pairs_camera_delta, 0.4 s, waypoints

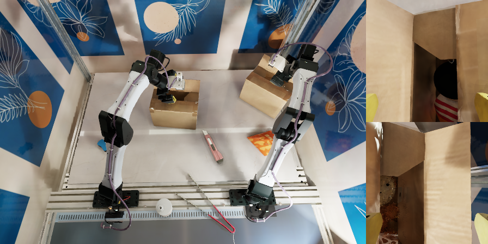R 473 -250 1031, -5 -21 98, 54 -83 -15, 85. L -38 -149 988, 55 23 80, -8 97 -22, 87. Camera 998, -1 -50 -87

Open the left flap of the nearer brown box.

R: position x=-36 y=+50 z=-12 rotation rx=-10.1 ry=-20.0 rz=+8.2 grip=+3 | L: position x=-8 y=+63 z=-4 rotation rx=-21.2 ry=+6.9 rz=-1.1 grip=+6
